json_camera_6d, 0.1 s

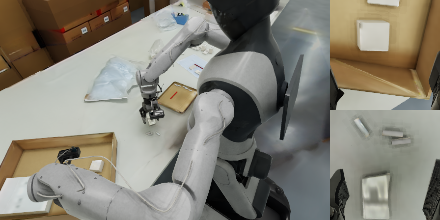R -76 58 994, 4 88 47, -96 16 -22, 70. L -307 276 705, -10 35 93, 96 -20 18, 79. Camera 874, 0 -67 -74
{"right": {"position": [-0.076, 0.058, 0.994], "rotation": [0.268, 0.446, -0.854, -0.963, 0.160, -0.218], "gripper": 0.070}, "left": {"position": [-0.307, 0.276, 0.705], "rotation": [-0.250, -0.913, 0.322, 0.963, -0.201, 0.178], "gripper": 0.079}}

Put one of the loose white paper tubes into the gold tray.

{"right": {"position": [-0.082, 0.067, 0.988], "rotation": [0.292, 0.440, -0.849, -0.955, 0.178, -0.235], "gripper": 0.070}, "left": {"position": [-0.307, 0.277, 0.705], "rotation": [-0.249, -0.913, 0.322, 0.963, -0.201, 0.177], "gripper": 0.080}}
